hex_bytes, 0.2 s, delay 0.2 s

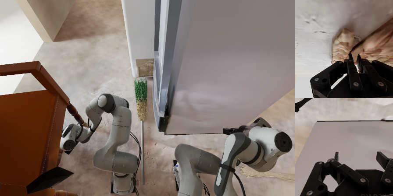R 470 855 331, -2 88 48, -100 -1 -2, 87. L -745 1213 407, -66 66 35, -48 -1 -88, 12. Camera 1238, -2 84 54, 100 2 0

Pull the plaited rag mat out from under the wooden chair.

7F68098017F97F67FB0068B171774381B8A0807FF9
